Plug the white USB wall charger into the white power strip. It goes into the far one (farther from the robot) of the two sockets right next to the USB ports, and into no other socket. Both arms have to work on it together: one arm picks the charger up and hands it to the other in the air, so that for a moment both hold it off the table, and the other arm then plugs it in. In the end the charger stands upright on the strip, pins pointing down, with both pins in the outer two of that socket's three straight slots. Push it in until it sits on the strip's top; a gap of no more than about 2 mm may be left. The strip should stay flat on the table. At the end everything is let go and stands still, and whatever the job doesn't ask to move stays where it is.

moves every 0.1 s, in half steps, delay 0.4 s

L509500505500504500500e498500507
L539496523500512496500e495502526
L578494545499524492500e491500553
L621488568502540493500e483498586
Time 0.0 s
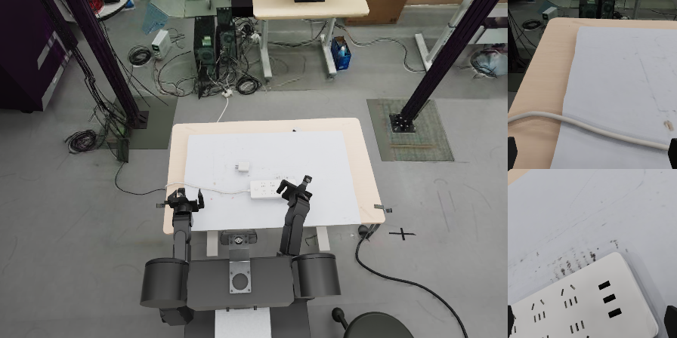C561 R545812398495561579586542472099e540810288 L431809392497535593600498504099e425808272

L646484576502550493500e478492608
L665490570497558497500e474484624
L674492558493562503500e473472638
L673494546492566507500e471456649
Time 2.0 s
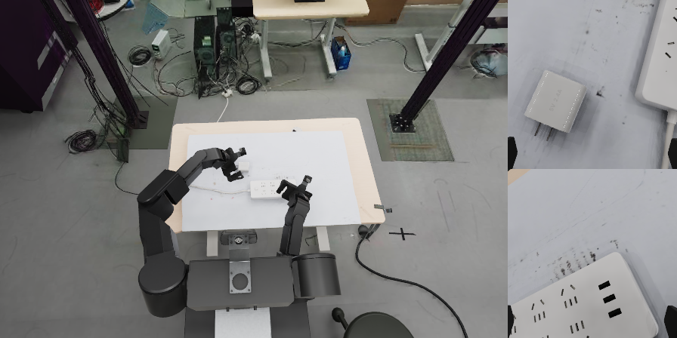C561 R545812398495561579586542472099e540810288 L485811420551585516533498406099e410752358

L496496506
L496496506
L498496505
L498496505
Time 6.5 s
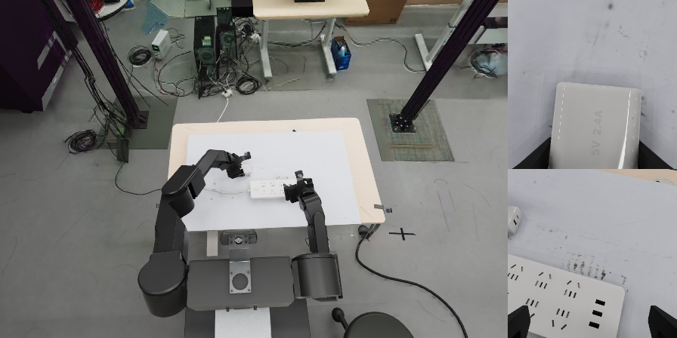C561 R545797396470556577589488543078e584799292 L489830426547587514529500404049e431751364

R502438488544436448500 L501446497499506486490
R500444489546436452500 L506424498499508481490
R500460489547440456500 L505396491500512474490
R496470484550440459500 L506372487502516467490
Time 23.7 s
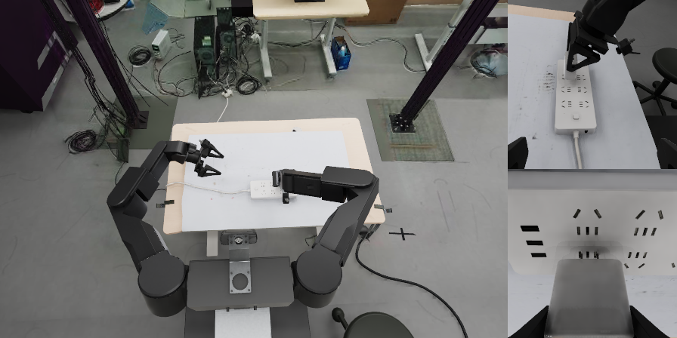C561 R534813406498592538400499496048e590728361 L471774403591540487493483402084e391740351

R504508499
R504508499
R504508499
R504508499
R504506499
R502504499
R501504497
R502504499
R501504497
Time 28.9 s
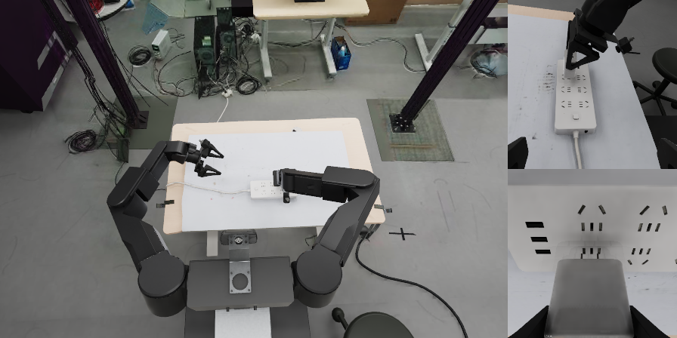C561 R535812406498592539400500496048e591728361 L471774403591540487493483402084e391740351

R499512496
R501510497
R503510497
R505510496
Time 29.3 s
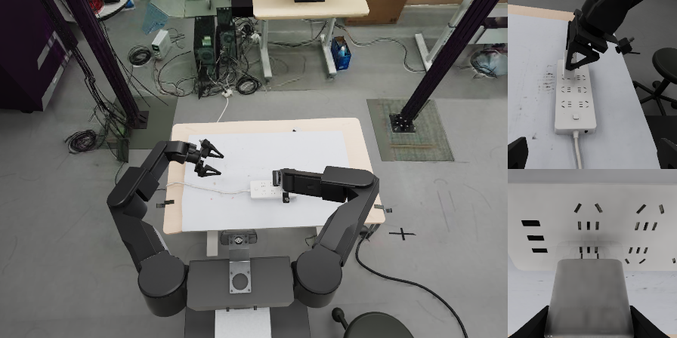C561 R534812406498592539400499496048e591728361 L471774403591540487493483402084e391740351

R505510496
R504508499
R504504500
R504504500
R504504500
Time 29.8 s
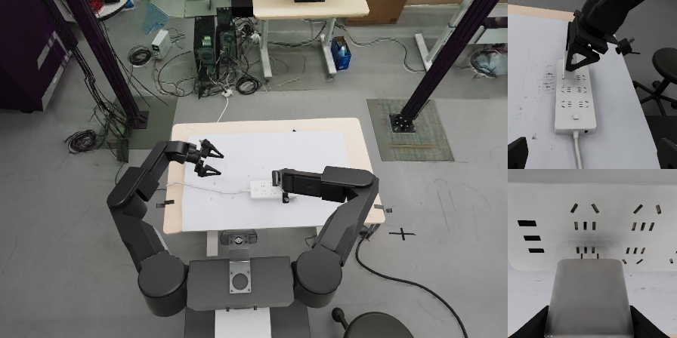C561 R534813406498592539400499496048e590728361 L471774403591540487493483402084e391740351

R504504500
R504504500
R502502499
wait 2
R499492498
R500482500
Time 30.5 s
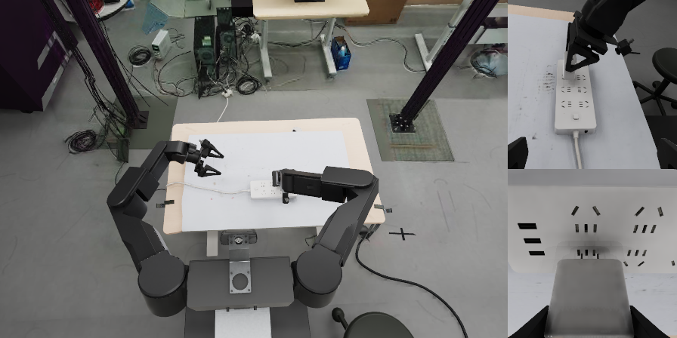C561 R534813406498592539400499496048e591728361 L471774403591540487493483402084e391740351

R509472496
R516464492
R514466492
R507470495
R494484496
R490492495
R487496499
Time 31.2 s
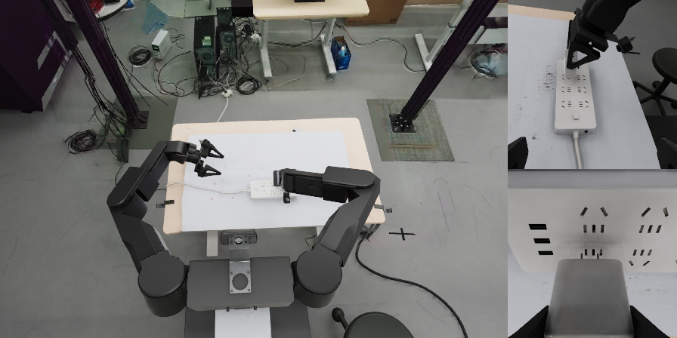C561 R537811406499592539400500498048e592727361 L471774403591540487493483402084e391740351

R487500499
R486500501
R484502502
R487502501
R490498502
R493496503
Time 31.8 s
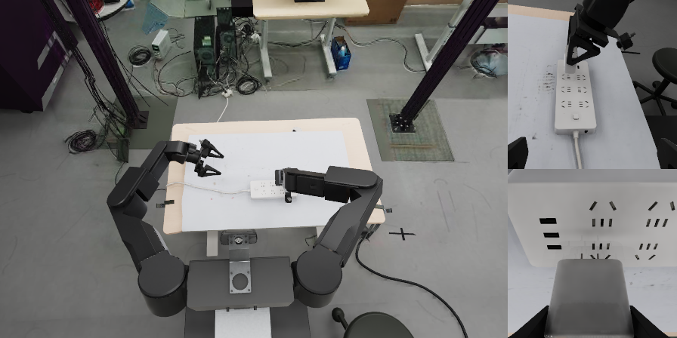C561 R537810406499592539400500497048e592726360 L471774403591540487493483402084e391740351

R493494503
R493492503
R492492501
R492492501
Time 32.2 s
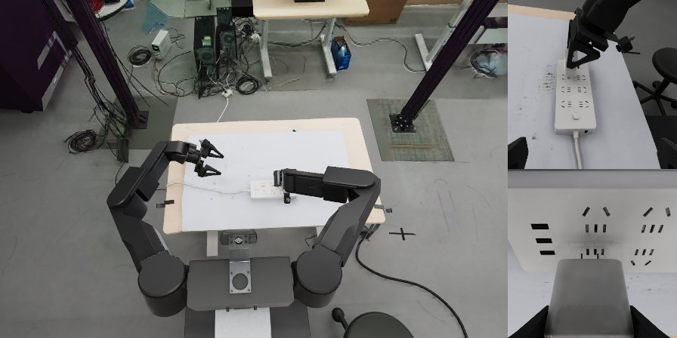C561 R536812406499592538400500497048e591727361 L471774403591540487493483402084e391740351

R492492501
R494494500
R495496498
R497498499
hold
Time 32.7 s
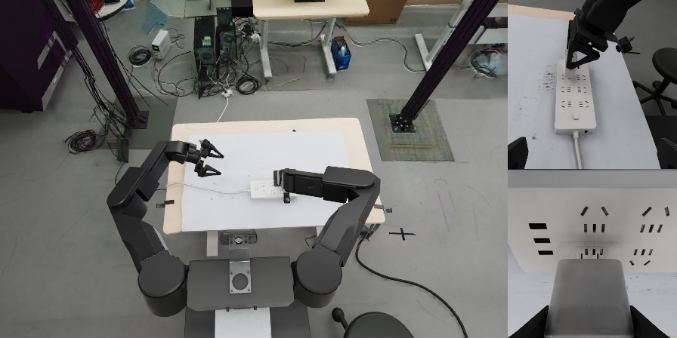C561 R535812406498592538400500497048e591728361 L471774403591540487493483402084e391740351

R498500501
R496502501
R496502501
R498504501
R499506498
R501508497
R500508500
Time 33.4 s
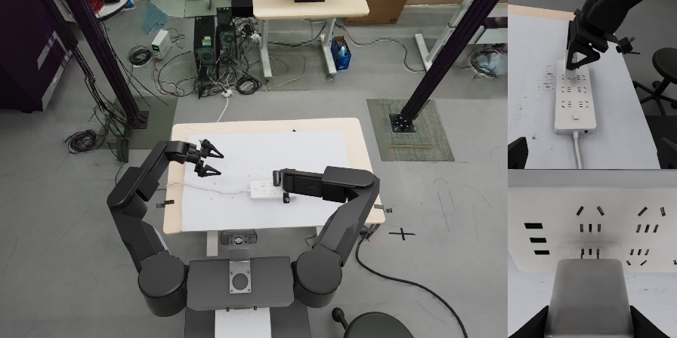C561 R534812406498592539400499496048e591728361 L471774403591540487493483402084e391740351

R500508500
R501508502
R504508500
R506508500
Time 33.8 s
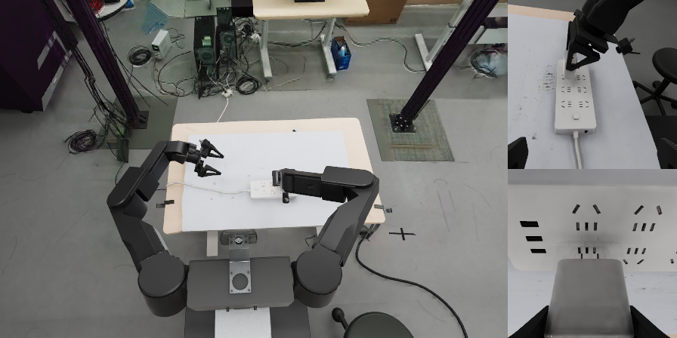C561 R534812406498592539400499496048e590728361 L471774403591540487493483402084e391740351

R506508500
R506508500
R505504502
R505502502
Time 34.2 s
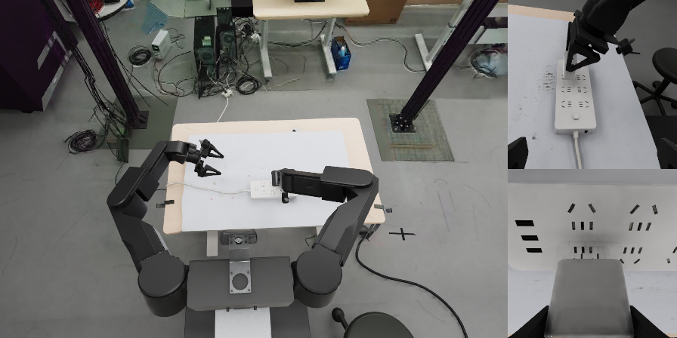C561 R533812406497592539400499495048e590728361 L471774403591540487493483402084e391740351

R503500503
R503500501
hold
hold
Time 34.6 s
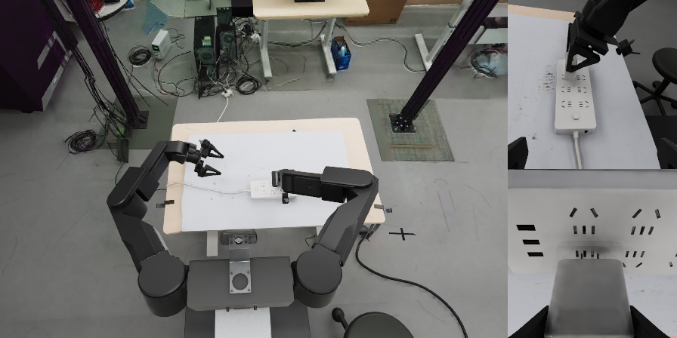C561 R534813406498592539400499496048e590728361 L471774403591540487493483402084e391740351

hold
R503490501
R503480501
R510472498
R514466492
R514468492
R506478489
R491494488
R487498490
R486504493
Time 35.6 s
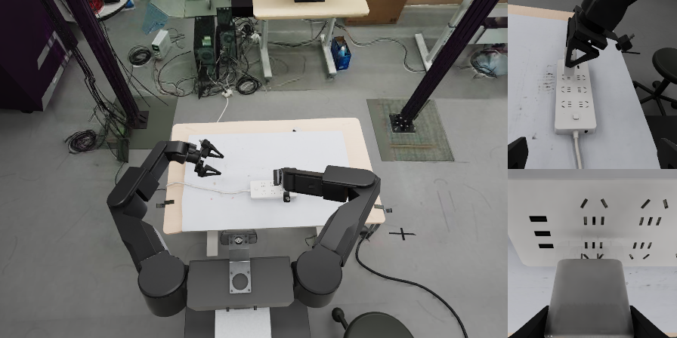C561 R537809407499592539400500498048e592726361 L471774403591540487493483402084e391740351

R484508493
R485506495
R483510496
R486508497
R489504500
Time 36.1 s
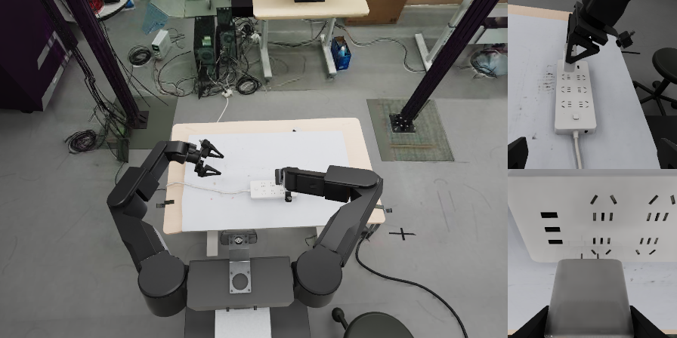C561 R537809406499592539400500498048e592726360 L471774403591540487493483402084e391740351

R490500497
R492500497
R492500497
R492500497
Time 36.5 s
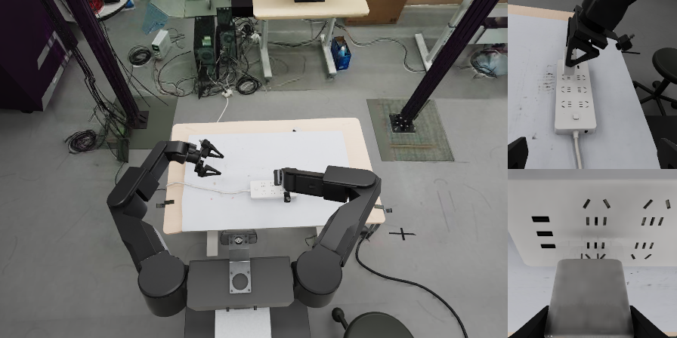C561 R536811406499592539400500497048e591727361 L471774403591540487493483402084e391740351

R492500497
R494500496
R494500496
R497500497
R497500497
hold
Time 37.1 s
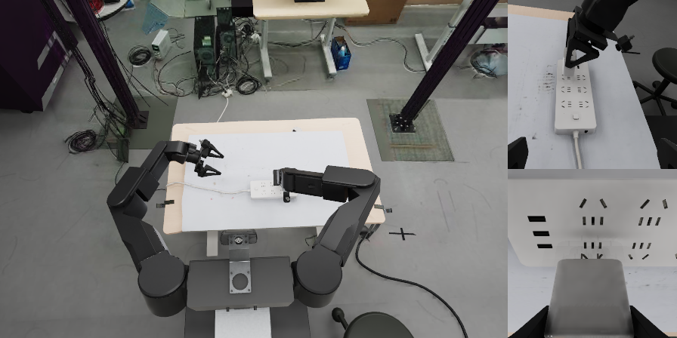C561 R535811406498592539400500497048e591727361 L471774403591540487493483402084e391740351

hold
R499502498
R499506496
R499508496
R499508496
R497506499
R498506501
R498504501
R498504501
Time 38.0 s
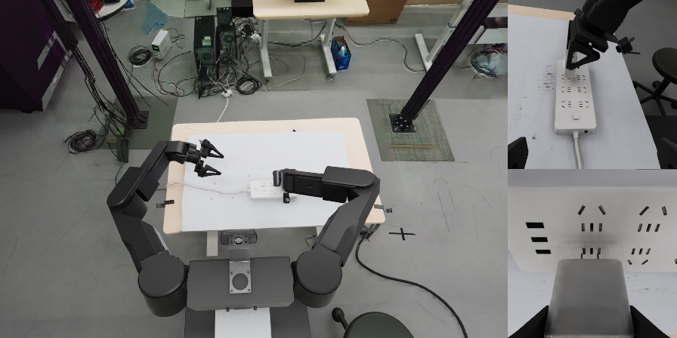C561 R535812406498592539400500497048e591728361 L471774403591540487493483402084e391740351

R498504501
R498506501
R498506501
R498504501
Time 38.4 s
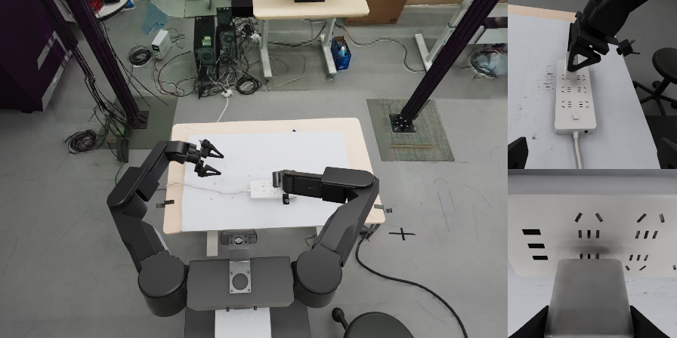C561 R534813405498592539400500496048e591728361 L471774403591540487493483402084e391740351

hold
hold
hold
hold
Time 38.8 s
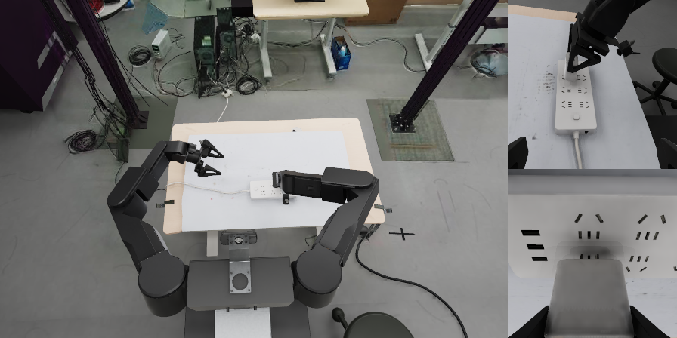C561 R534814405498592539400499496048e591729361 L471774403591540487493483402084e391740351

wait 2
R501502502
R501506502
R501510502
R503512501
R503512501
R501510504
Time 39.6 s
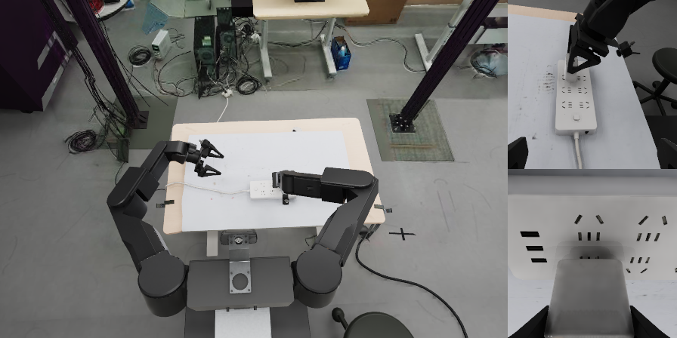C561 R534814405498592539400499496048e590729361 L471774403591540487493483402084e391740351

R501508504
R503506503
R503504501
R503504501
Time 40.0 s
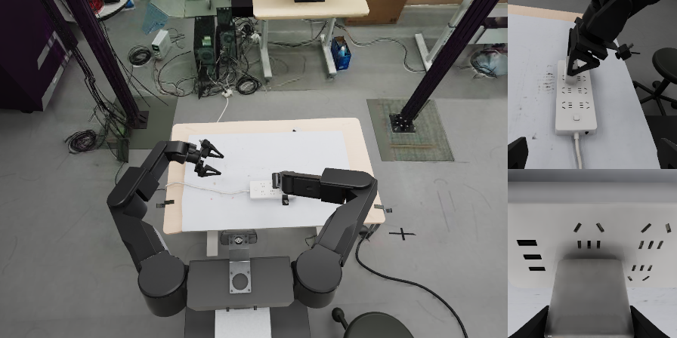C561 R534816405498592538400499496048e590730361 L471774403591540487493483402084e391740351

R503504501
R504504500
R504504499
R504504499
R504504499
R504504499
R504504499
R504504499
R504504499
R504502499
R504502499
R502504499500502500531
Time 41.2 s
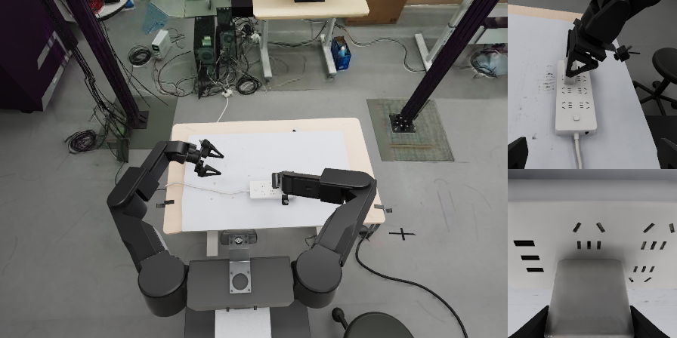C561 R534817406498592539400499496048e590731361 L471774403591540487493483402084e391740351

R504504499500502500531
R501502497498502501528
R497490503500500500509
R497488508
R495490504
R496490506
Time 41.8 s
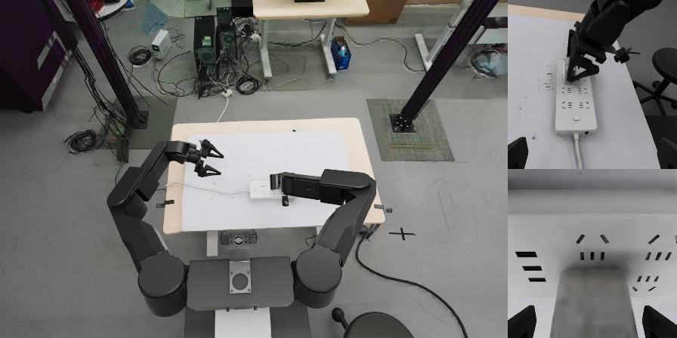C561 R535819405498592538400499497077e590732361 L471774403591540487493483402084e391740351

R495490504
R496492500
R495486498
R496482495
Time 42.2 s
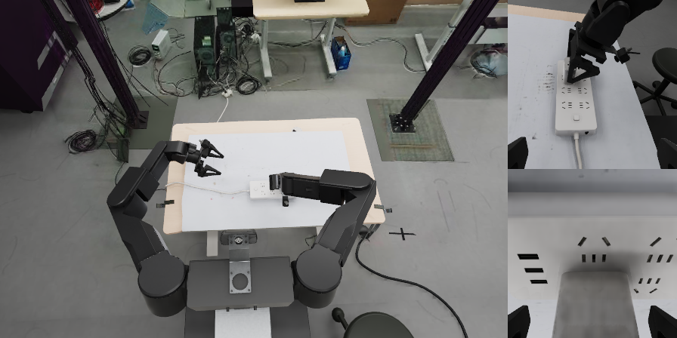C561 R535818405499592538400500497078e590732361 L471774403591540487493483402084e391740351

R496466491
R495456483
R494444479
R503438475
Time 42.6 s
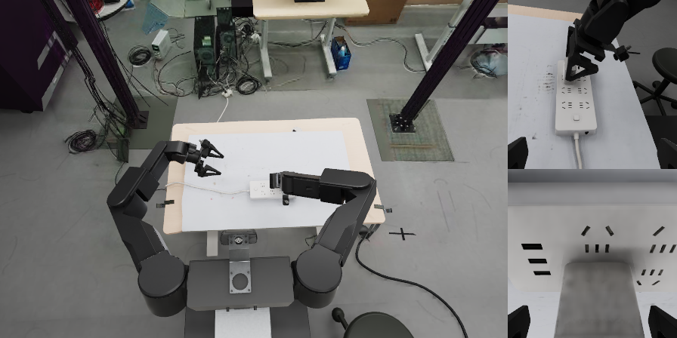C561 R535817406500592539400500498078e590731361 L471774403591540487493483402084e391740351

R504442477
R499450477
R498468479
R500476483
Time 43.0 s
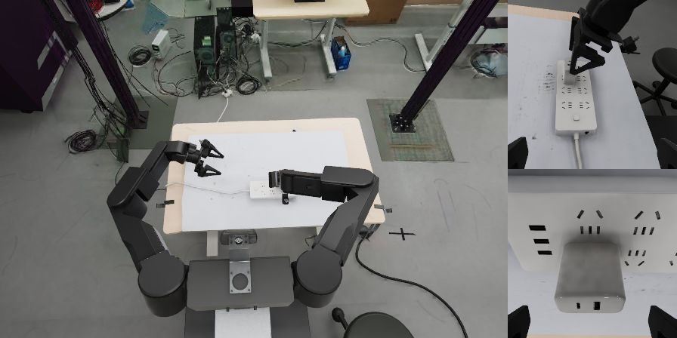C561 R534808403500592538400501497078e591726361 L471774403591540487493483402084e391740351

R505486490
R504490494
R505496496
R504496494
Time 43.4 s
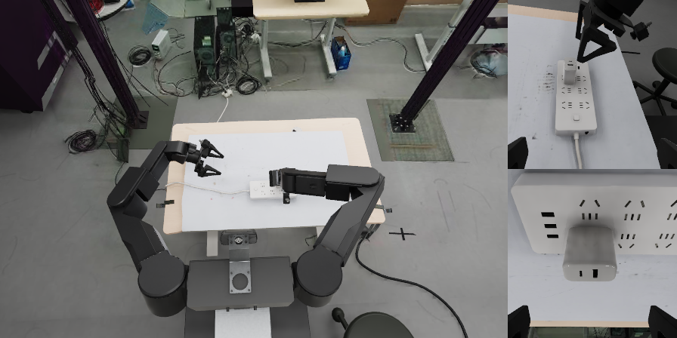C561 R534801401499592538400501497078e593722360 L471774403591540487493483402084e391740351

R504496494
R504496494
R503498497
hold
hold
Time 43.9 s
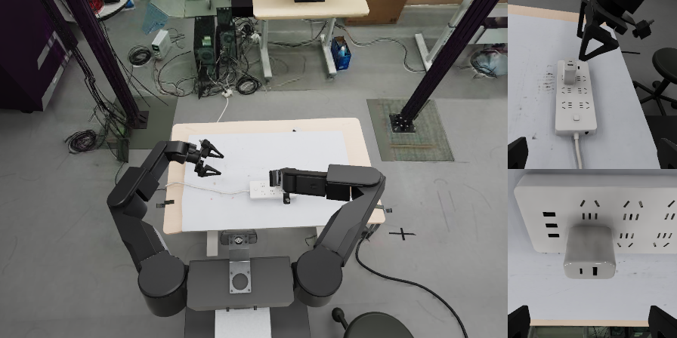C561 R534800400499592539400500496078e593721360 L471774403591540487493483402084e391740351

hold
hold
hold
hold
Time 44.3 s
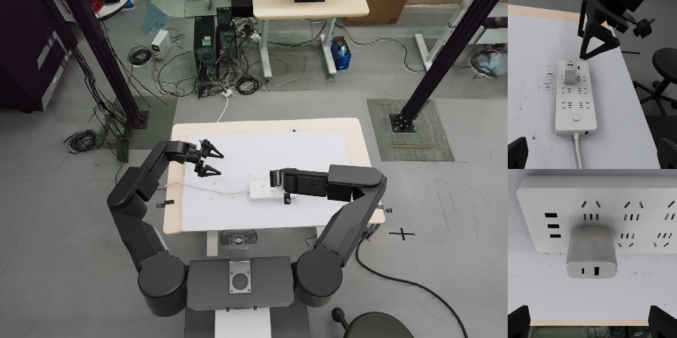C561 R534800400499592538400500497078e594721359 L471774403591540487493483402084e391740351

hold
hold
hold
hold
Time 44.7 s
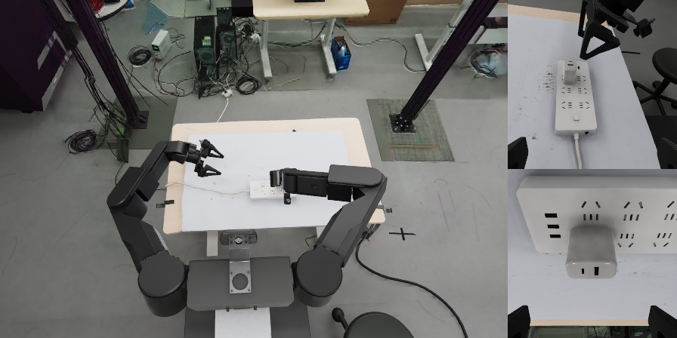C561 R534800400499592538400500497078e594721359 L471774403591540487493483402084e391740351

hold
hold
hold
hold
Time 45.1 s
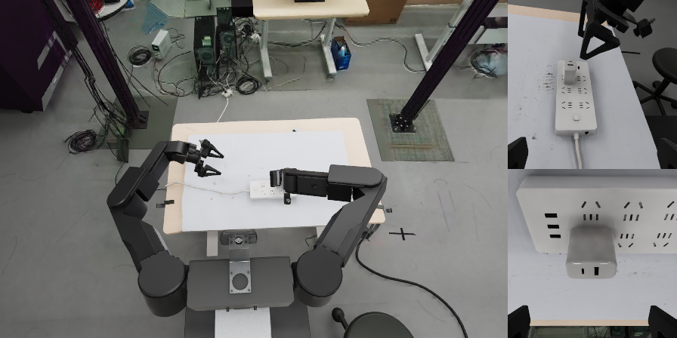C561 R534800400499592538400500497078e594721359 L471774403591540487493483402084e391740351

done
